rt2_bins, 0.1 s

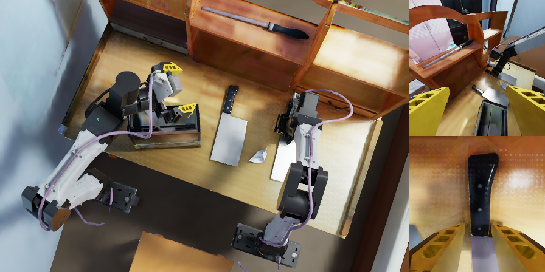R 384 -229 16, 16 14 -98, 7 -99 -13, 42. L 316 88 345, 60 -72 -34, -77 -64 0, 93. Camera 12 -63 1507, 17 5 -98, 31 -95 0

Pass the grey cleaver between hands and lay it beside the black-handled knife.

0 124 125 140 127 127 128 140 128 128 128 128 128 128 0
